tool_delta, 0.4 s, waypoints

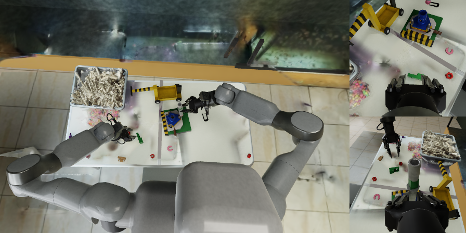R 50 1130 415, -64 77 2, -11 -11 99, 22. L -226 1259 310, 35 90 24, 57 0 -82, 46. Camera 1388, 1 95 31, 100 -1 0

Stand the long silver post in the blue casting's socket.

R541513513500509516478 L500500500500500500499
